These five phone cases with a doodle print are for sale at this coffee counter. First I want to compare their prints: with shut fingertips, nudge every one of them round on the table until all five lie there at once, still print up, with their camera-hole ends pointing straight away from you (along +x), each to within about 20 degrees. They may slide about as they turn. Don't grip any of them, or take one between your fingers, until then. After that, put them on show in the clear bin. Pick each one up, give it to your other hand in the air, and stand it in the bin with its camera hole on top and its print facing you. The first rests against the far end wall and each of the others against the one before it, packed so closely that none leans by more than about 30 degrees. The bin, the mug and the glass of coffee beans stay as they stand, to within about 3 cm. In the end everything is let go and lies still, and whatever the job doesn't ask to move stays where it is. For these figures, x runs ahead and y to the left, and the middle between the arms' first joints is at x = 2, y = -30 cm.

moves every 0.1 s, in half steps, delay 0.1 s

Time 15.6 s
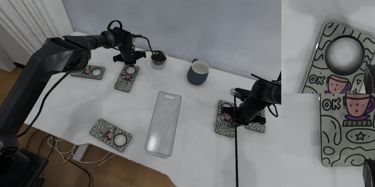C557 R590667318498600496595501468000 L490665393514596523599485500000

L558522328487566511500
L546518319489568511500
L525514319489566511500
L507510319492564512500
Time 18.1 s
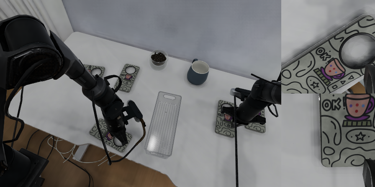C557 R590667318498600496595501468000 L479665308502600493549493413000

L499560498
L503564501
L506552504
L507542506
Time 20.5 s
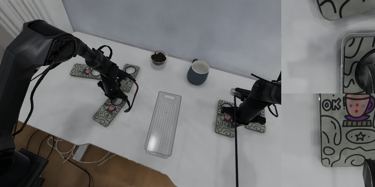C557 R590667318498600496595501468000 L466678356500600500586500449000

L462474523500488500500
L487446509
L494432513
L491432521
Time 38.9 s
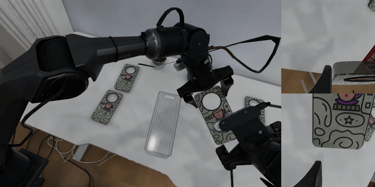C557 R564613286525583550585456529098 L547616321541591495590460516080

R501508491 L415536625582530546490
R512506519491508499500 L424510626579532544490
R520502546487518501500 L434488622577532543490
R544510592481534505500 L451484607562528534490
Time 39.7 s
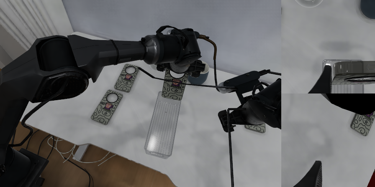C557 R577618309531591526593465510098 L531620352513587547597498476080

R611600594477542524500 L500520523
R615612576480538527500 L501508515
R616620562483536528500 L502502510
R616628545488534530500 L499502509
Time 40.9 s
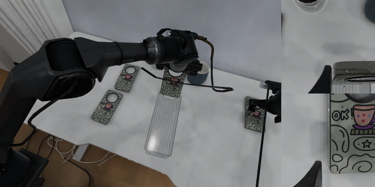C557 R620666327501600502595500469098 L531623355512587548597500475080

R501506502
R502506499
R504506499
R504506499
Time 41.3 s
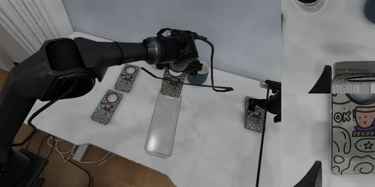C557 R620666327500600502595500469098 L531623355513587548597500475080

R504504499
hold
hold
hold
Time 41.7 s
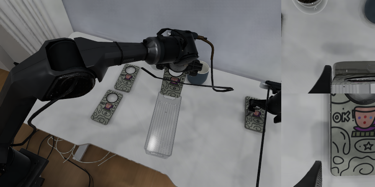C557 R620666327500600502595501468098 L531623355513587548597500475080

hold
R500522500 L500528494
R502544499502500499500 L501556487
R502558499 L500588483
R503560501 L500608478
R504548505 L502594482
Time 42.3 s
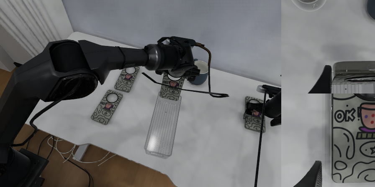C557 R619674325499600501595501468098 L530634354512587548597500475080

R505536509505500496500 L503572486
R505518509505500496500 L503548490
R505506509505500496500 L503534492
R505500507 L502522493
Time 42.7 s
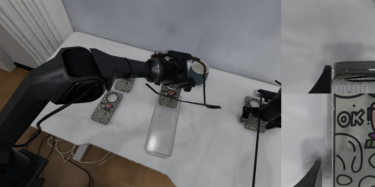C557 R619679325499600501595501468098 L530643353513587548597500475080

R505500507 L500514494
R503500507503500497472 L499508492
R504500509503500497472 L499504492
R502500506504500499485 L499504492
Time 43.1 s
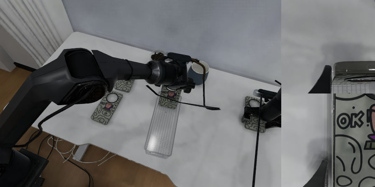C557 R620679326500600503595501468080 L531644353513587548597500475080

R501500502502500499491 L499504492
R501500502502500499491 L499504492
R500502500500500500491 L498504494
L499502496500500500519
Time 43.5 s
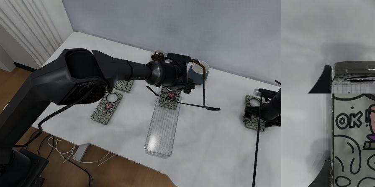C557 R620679327501600504595501468080 L531645353513587548597500475080

L499500498500500500519
L499500498499500498513
hold
hold
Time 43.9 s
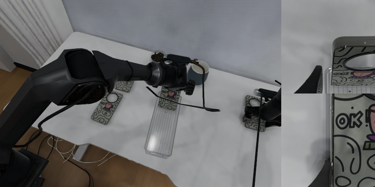C557 R620679327501600504595501468080 L530646352512587548597500475097

L501494504
L501494504
L501494504
L501494502
R497468499 L501494502
R497438497 L501496502
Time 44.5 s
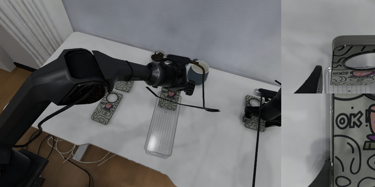C557 R620679327500600504595501468080 L530645352513587548597499475097

R478384500503486490490
R462336506508472477490
R438316505513454467490 L494482485
R420318503518444463490 L490462468
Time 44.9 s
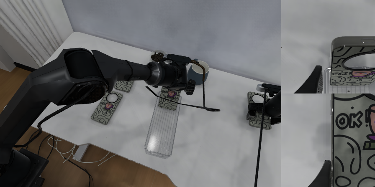C557 R615659324507600504598494479080 L530645352513587548597499475097

R406332485522436462490 L488440447497498499500
R400344468524434463490 L489424432494496496500
R394360447525430465490 L498420434482484486500
R391370433528428466490 L506422442472474477500
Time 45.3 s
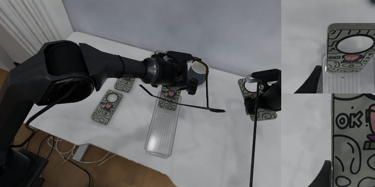C557 R598634318521596519596476513080 L530632344517587546597494476097

R393394421527428470490 L518418446455464466500
R397414416526430473490 L530408445446460459500
R420442430523444481490 L544400442438460455500
R441460448518458486490 L552402441433462455500
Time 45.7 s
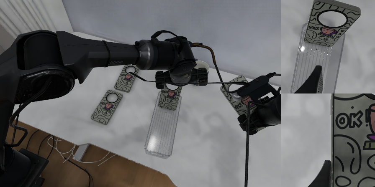C557 R581620303523590538581461543080 L535617335528592527595470503097

R468474478514476492490 L564416437430470456500
R483480496510486494490 L573430433425474456500
R492484507507492497490 L581456432427482462500
R495486508508496499490 L582486436429486467500
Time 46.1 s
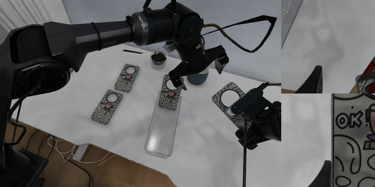C557 R578618299522588543575457550080 L547602327551586500581452533097

R497486508506498500490 L566510449445492479500
R496486506506498500490 L548518462457494484500
R496490506 L526516479474496493500
R498494505 L513512491486498497500
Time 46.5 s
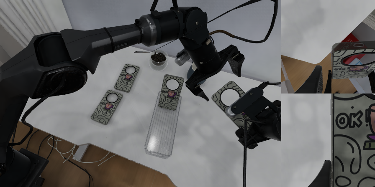C557 R578617300522587545575455549080 L555603320560578482574454548097

R499496503 L506510498494500500500
L504510499
L502512499
L501514497
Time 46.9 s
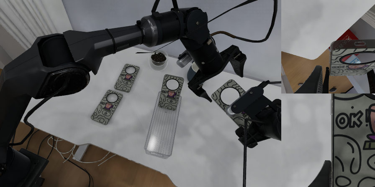C557 R577617300522586546575455549080 L556603320561577482574453549097

L499512498
L499506498
hold
hold
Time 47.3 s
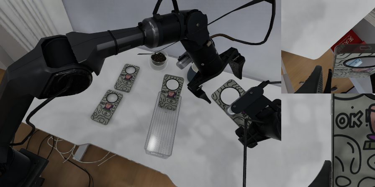C557 R577617300522586546575455549080 L556604320560578480575455549097

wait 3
L512514498
L524528495502500499500
L528536494
L530536488
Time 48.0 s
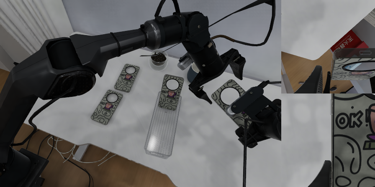C557 R577617300522586546575455549080 L558608320560578480574456550097

L522520491
L515506494
L509498496
L507496497
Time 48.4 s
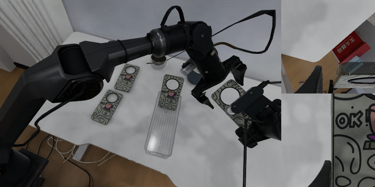C557 R577617300522586546575455549080 L560611319559578479575456550097

L507498497
L506498498
L504500499504500499472
L500502500502500499472
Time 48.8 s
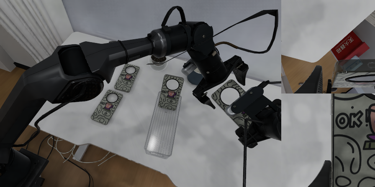C557 R577617300522586546575455549080 L561610319560577481574454549086

L500502500500500500484
L497502499501500502491
L497502499501500502491
L497502499500500500491
hold
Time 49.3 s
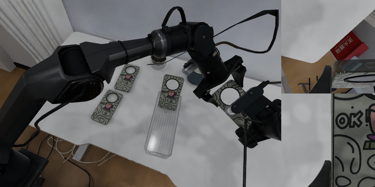C557 R577617300522586545574455549080 L561610319561577481574454549080

hold
hold
hold
R500500500501502502520
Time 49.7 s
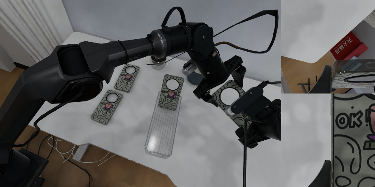C557 R577617300522586545574455550080 L561610319561577481574454550080

R500500500501502502520
R500500500500500500513
L503494501
L503494501
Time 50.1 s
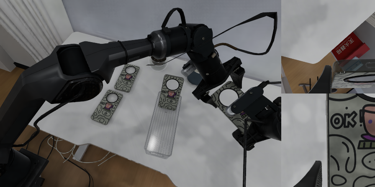C557 R577617300522586545575455549098 L561611318560578481574455549080

L503494501
R502486484 L503494501
R504470466 L501496502
R507466452498502501500
R510474443493508505500
R509496456492514507500 L485514510512504508490
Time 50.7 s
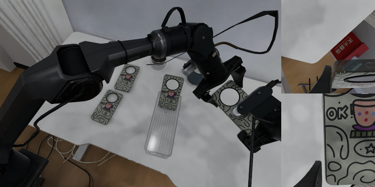C557 R578610296522585547576455547098 L561610319561577481574454549080

R508512471491518510500 L470528522524506517490
R504518483492514507500 L443546541546514530490
R504514488493508505500 L420554554563520540490
R503512490494504502500 L410542567571528545490
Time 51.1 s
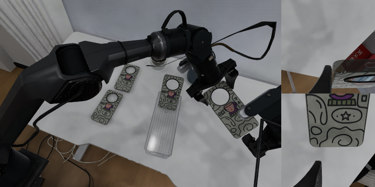C557 R579610293522587544580458542098 L553618324548588493583457536080

R502512493 L408528574575532544490
R502512495 L412510579575536544490
R502512495 L414500578575538544490
R502510495 L427484573572540541490
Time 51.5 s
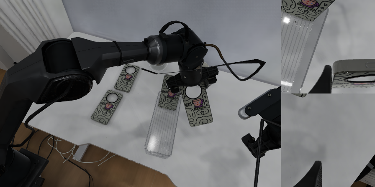C557 R579610293522587543581459542098 L538623336525594523597474503080

R502508495 L437474569566540539490
R500506496 L458476559553534531490
R499504498 L473484551541528523490
L493502543524516512490
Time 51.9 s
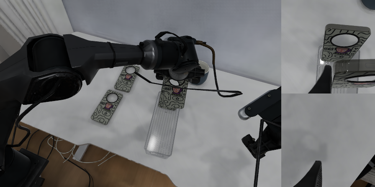C557 R579611292522588542581460542098 L529621346513587547598496479080

L504516539515510505490
L506516528507504502490
L503512518
L501504513
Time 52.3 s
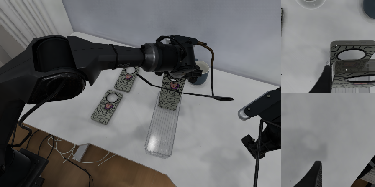C557 R579611292522588542581460542098 L529623350513586550597500476080

L501500508
L501500508
L500502506
L500502506
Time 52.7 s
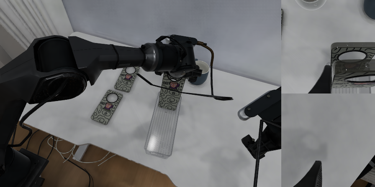C557 R579611292522588542581460542098 L529623350513585551597500475080

L500502504
hold
hold
hold
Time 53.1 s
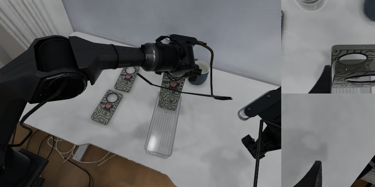C557 R579611292522588542581460542098 L529623351513585551597500475080

hold
L503500507496500501490
L505500513492500501490
L505510513490500502490
L501520508489500504490
L497550497491500504490
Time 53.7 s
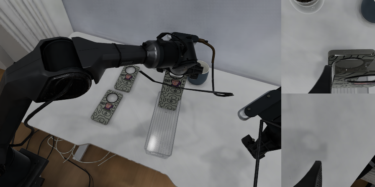C557 R579611292522588542581460542098 L531624354514586549597499474080

L496576484494500502490
L498590479
L499592481
L502572484
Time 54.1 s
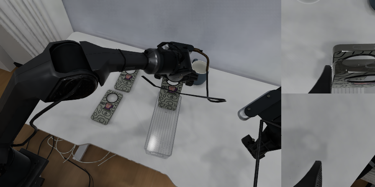C557 R579611292522588542581460542098 L529637352512588547597500474080

L506550487
L506534489
L507526491
L505518490
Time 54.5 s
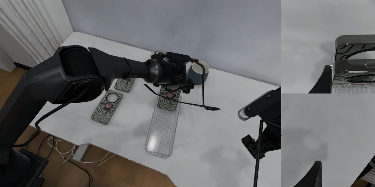C557 R579611292522588542581460542098 L529644352513587547597500474080

L505510490
L503506490
L503504490
L503502490498500501519
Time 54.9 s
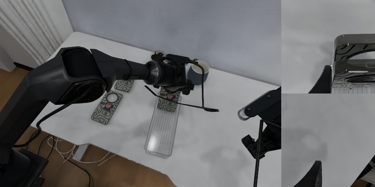C557 R579611292522588542581460542098 L529645352513587547597500474080

L503502490498500501519
L501502491498500501513
L502502493
L499502496
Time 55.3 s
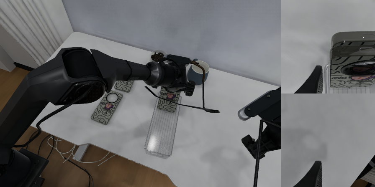C557 R579611292522588542581460542098 L530645351513587547596500474097

hold
hold
hold
hold
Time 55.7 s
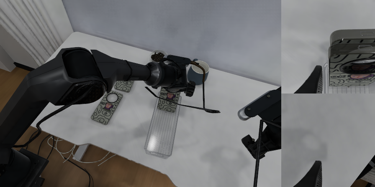C557 R579611292522588542581460542098 L530645350513588546597499474097

L494482483
L490462468
L485442456
L485426456
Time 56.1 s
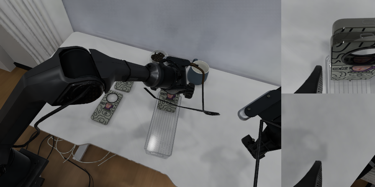C557 R579611292522588542581460542098 L528643346512588545596501474097

L473434487499494498500
L460448518496490500500
L428462562489484504500
L397468595481480507500
